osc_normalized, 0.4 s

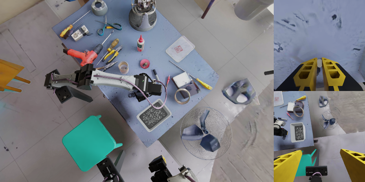R 278 -356 304, 47 0 -88, 0 -100 0, 94. L 383 -12 12, -1 0 -100, -18 -98 0, 10. Camera 279 -132 903, 11 16 -98, 83 -56 0

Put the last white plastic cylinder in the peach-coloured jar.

[0.000, 0.000, 0.000, 0.000, 0.000, 0.000, -1.00, 0.036, -0.032, 0.313, -0.101, -0.121, 0.000, 0.89]
